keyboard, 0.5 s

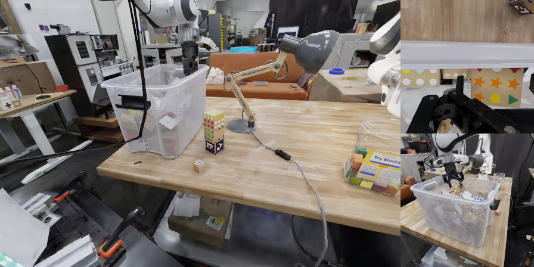R -46 199 808, 1 97 -23, -22 -22 -95, 82. Camera 425, -3 49 87, 100 5 0

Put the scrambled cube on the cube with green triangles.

> f4 s1
